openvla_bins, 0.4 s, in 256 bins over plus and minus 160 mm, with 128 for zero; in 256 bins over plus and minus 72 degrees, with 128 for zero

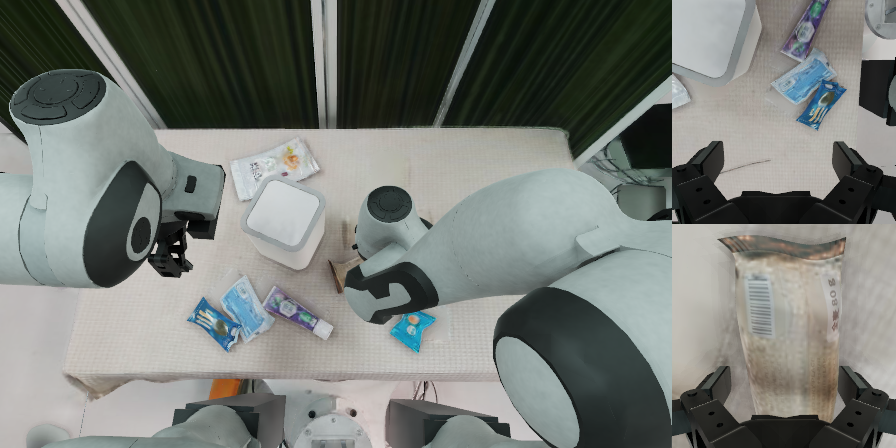R 80 90 900, -1 37 93, 36 87 -34, 85. L -226 22 606, -3 38 92, -6 92 -38, 85. Camera 876, 1 -37 -93

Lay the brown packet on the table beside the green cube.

128 127 127 128 128 128 220 128 128 128 128 128 128 255
